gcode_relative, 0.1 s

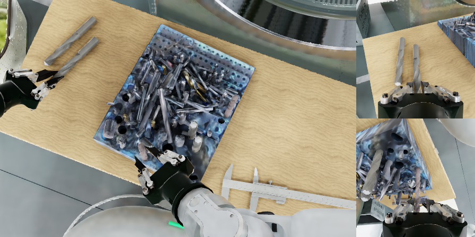R 286 133 403, 32 63 -71, -89 46 0, 23. L 399 385 262, 65 -28 -71, -40 -92 0, 16. Camera 202 34 1221, 20 7 -98, 34 -94 0

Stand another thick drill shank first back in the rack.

T1 G91 G1 X0.0 Y0.0 Z0.0 A0.0 B0.0 C0.0 S23.9
T2 G91 G1 X0.1 Y-0.6 Z14.0 A1.7 B-0.6 C-3.7 S0.0
